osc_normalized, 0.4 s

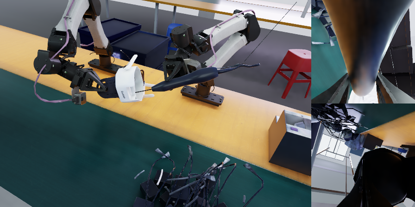R 386 9 183, -13 95 -29, -89 -24 -38, 3. L 280 208 214, 95 8 -29, 30 -30 90, 35. Camera 881 421 580, -75 -32 -58, -44 90 7

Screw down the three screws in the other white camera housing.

[0.001, 0.000, -0.002, 0.000, 0.000, 0.000, 1.00, -0.002, 0.002, 0.004, 0.000, -0.001, 0.000, 1.00]
